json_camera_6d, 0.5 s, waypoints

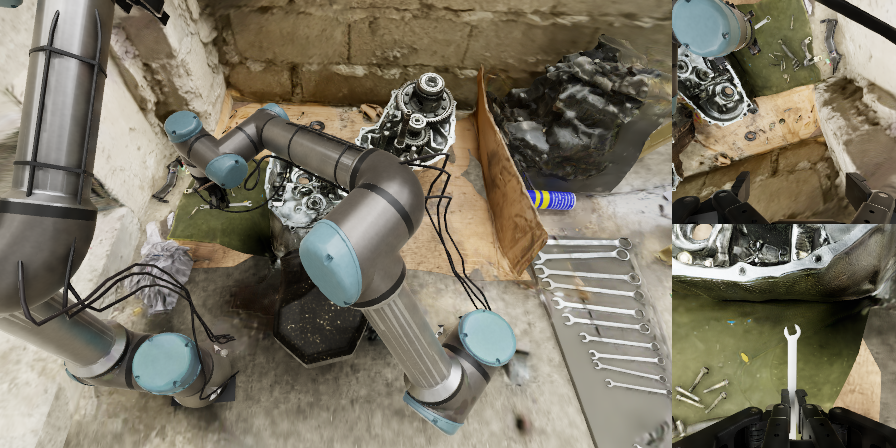R -317 -59 1042, 2 49 87, 7 87 -49, 8. L -377 -419 733, 19 10 98, -90 -37 22, 88. Camera 986, -2 -48 -88
{"right": {"position": [-0.317, -0.059, 1.042], "rotation": [0.997, -0.073, 0.014, 0.071, 0.871, -0.486], "gripper": 0.008}, "left": {"position": [-0.377, -0.419, 0.733], "rotation": [-0.386, 0.923, -0.017, -0.902, -0.373, 0.216], "gripper": 0.088}}

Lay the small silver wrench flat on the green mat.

{"right": {"position": [-0.326, -0.050, 1.056], "rotation": [0.997, -0.079, 0.018, 0.078, 0.871, -0.485], "gripper": 0.000}, "left": {"position": [-0.377, -0.419, 0.733], "rotation": [-0.384, 0.923, -0.015, -0.903, -0.372, 0.217], "gripper": 0.088}}
